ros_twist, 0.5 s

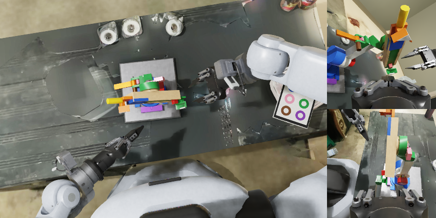R 336 -125 317, -1 55 -83, 100 7 3, 42. L 269 38 291, 53 -81 -26, -26 -45 86, 0. Camera 118 1 1500, 16 -3 -99, -18 -98 0

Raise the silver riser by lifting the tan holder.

right_twist: {linear: {x: 0.004, y: 0.064, z: 0.083}, angular: {x: 0.16, y: 0.00, z: -0.03}}
right_gripper: {position: 0.043}
left_twist: {linear: {x: -0.018, y: 0.090, z: 0.024}, angular: {x: 0.02, y: 0.17, z: -0.13}}
left_gripper: {position: 0.000}
